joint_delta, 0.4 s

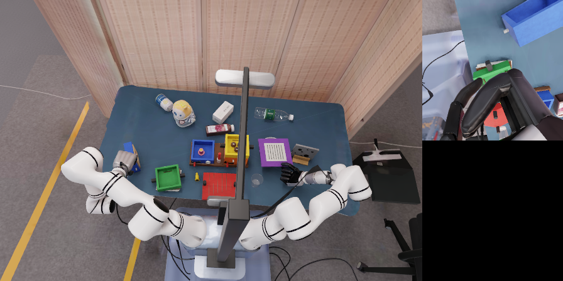R joints 35 -69 8 -60 11 -42 48, 377 -307 97, 83 56 3, 2 2 -100, 8, tips -14 96 114, -32 106 143, -32 73 91, -46 74 76, -62 80 65. L joints -44 -47 42 -120 65 85 19, 290 409 185, 7 -27 -96, 99 -12 10, 29, tips 17 90 118, 41 117 147, 35 74 84, 48 75 70, 64 78 60. Camera -183 38 1301, 49 1 -87, 4 -100 1

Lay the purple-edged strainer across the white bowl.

R546478516521464537599492i500500500m500500500 L500500500500500500500507t500500499i500499500
